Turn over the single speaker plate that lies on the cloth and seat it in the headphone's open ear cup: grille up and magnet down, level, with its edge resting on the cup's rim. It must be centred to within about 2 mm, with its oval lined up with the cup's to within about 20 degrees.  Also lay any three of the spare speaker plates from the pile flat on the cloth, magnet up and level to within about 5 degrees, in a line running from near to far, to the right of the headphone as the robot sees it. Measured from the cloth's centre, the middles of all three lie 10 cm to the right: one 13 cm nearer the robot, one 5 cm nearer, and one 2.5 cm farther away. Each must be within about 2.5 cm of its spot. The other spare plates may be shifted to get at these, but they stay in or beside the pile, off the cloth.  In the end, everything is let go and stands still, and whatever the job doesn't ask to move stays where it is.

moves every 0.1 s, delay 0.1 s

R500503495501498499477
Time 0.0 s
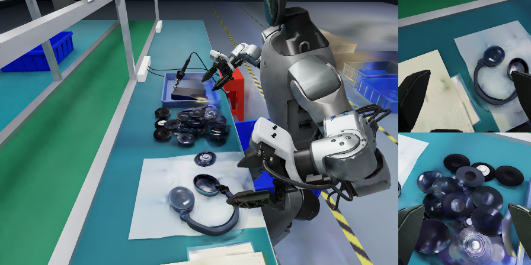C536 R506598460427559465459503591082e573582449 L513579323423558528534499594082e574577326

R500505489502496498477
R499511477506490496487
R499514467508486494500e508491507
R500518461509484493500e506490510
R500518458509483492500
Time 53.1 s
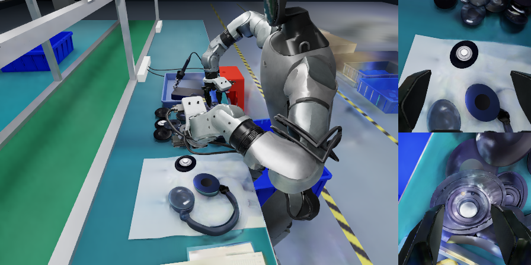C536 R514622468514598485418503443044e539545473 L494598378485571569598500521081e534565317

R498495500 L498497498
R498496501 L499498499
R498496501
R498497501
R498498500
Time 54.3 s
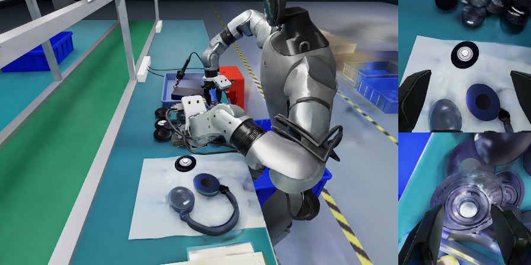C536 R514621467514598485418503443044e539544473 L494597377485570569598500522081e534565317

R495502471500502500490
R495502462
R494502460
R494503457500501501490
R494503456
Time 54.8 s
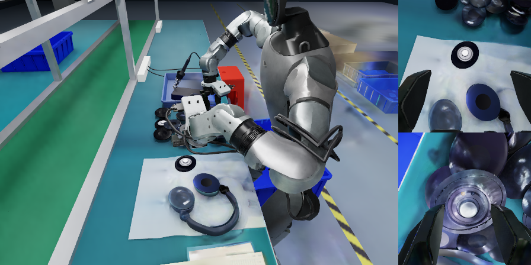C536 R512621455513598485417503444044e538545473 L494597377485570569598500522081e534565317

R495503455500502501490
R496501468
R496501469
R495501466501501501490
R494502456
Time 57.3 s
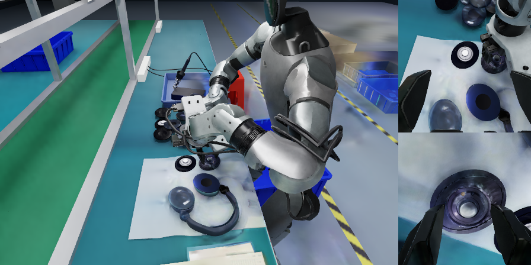C536 R507635398514598488414505449044e519576442 L494597377485570569598500522081e534565317

R500502494499499502511
R498502492498499504500
R497502492498499504500
R497502492498499504500
R497496493497499504500
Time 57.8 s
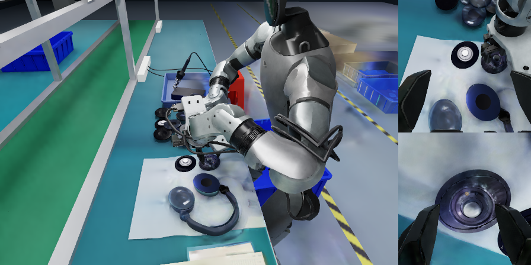C536 R508635398515598489414508449053e519576442 L494597377485570569598500522081e534565317

R497491494497499504500
R498481503496499504500
R499472515497499503500
R498472524496499503500
R500477526495498502500
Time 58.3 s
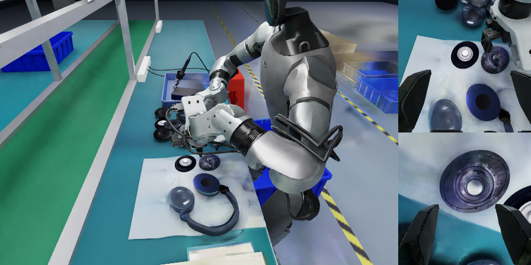C536 R506630404511599488413504451055e520573448 L494597377485570569598500522081e534565317

R500481528495497502500
R500486513495497502500
R499491513495497501500
R497495520496497501500
R496496533497498501500
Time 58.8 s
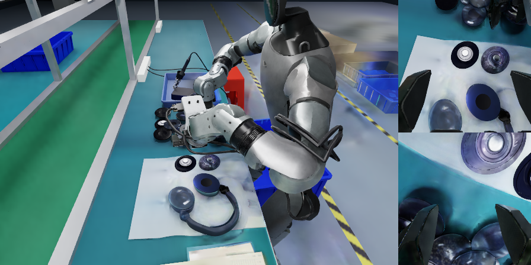C536 R506625417511598486413502450055e525566460 L494597377485570569598500522081e534565317

R496497520497498502500
R496498519497498501500
R495500524497498501500
R494501536
R495501523497499501500
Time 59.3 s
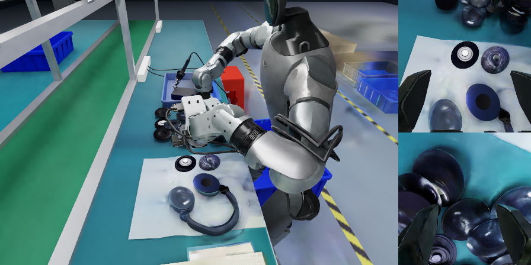C536 R505625430511598485414502450055e530559467 L494597377485570569598500522081e534565317

R494501522497499501500
R494501527
R494501538
R496501526
R496501523
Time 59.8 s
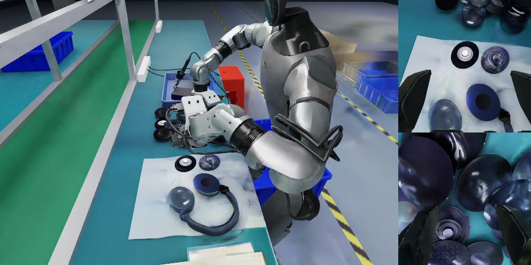C536 R503625446510598484414501450055e534554470 L494597377485570569598500522081e534565317

R496502522
R496502525
R497501521
R497501517
R497501513
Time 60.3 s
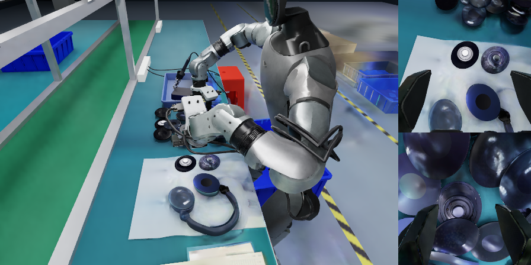C536 R501626455510598483414500449055e534553471 L494597377485570569598500522081e534565317

R497501510
R498502507
R499502506
R499502505
R499502505
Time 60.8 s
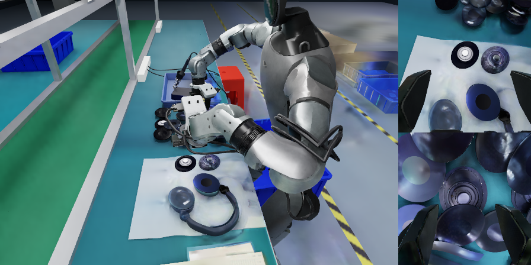C536 R501626460510598483414500450055e534554470 L494597377485570569598500522081e534565317

R499502505
R499502505
R499502503
R499502501
R500502499
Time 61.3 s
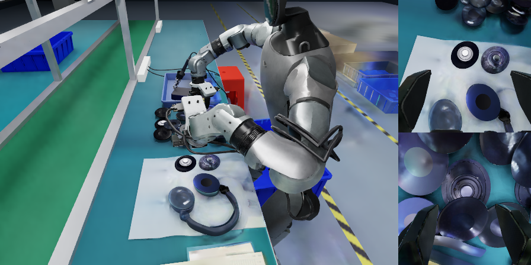C536 R500626462510598483414500449055e533554470 L494597377485570569598500522081e534565317

R500502499
R500502498
R500502499
hold
hold
hold
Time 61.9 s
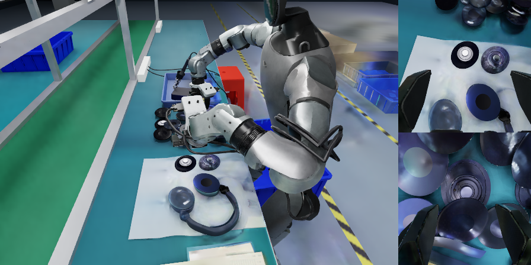C536 R500626462510598483414500449055e533555470 L494597377485570569598500522081e534565317

hold
R501503499
R502507498
R503514497
R504519497
R504519499
R503516502502500500500
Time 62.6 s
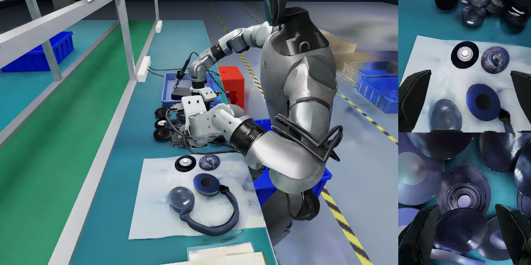C536 R500630460509598482414499448055e532557469 L494597377485570569598500522081e534565317

R502512503
R502509502
R502506502
R501505502
R501504501500500499493
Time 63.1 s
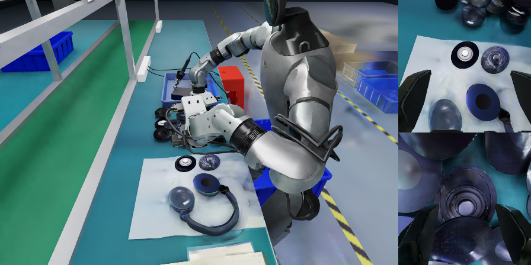C536 R501635461509598483414499448055e531560468 L494597377485570569598500522081e534565317

R501504501500500499493
R501503501
R500503501
hold
hold
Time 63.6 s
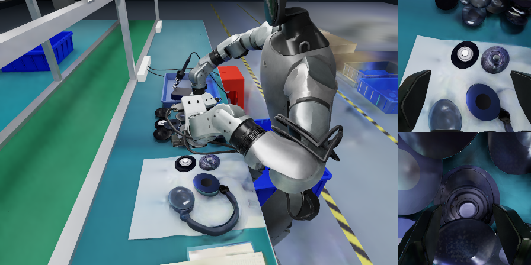C536 R501636461510598483414500448049e531561467 L494597377485570569598500522081e534565317

R500501500500501500460
R500501500500501500460
R500501499500500500460
R500501499500500500460
R500501500500500500460
